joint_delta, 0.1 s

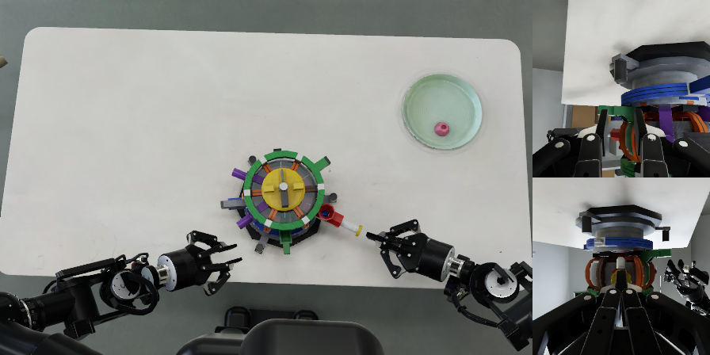R joints 26 -58 15 86 54 29 -31, 290 -185 127, 34 84 -42, -93 38 1, 0. L joints -32 53 -3 -112 -49 -3 2, 240 105 109, 31 -74 -59, 92 39 0, 27. Camera 140 29 1358, 21 1 -98, 5 -100 0

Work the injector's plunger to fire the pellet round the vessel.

R505507500503498491507500 L500500500500500500500501
